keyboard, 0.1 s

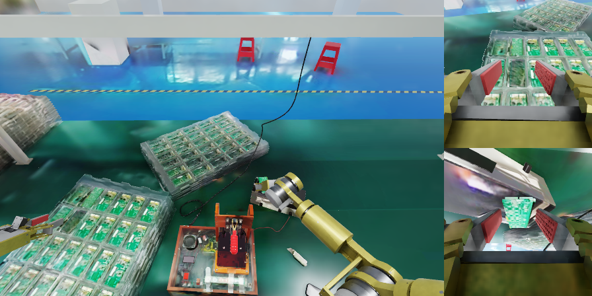R 213 814 611, -4 83 56, -100 0 -7, 57. L -605 705 381, 18 63 76, 97 0 -24, 55. Base. Camera 941, 0 68 74, 100 0 0

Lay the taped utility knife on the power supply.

R> d1 r6 z2
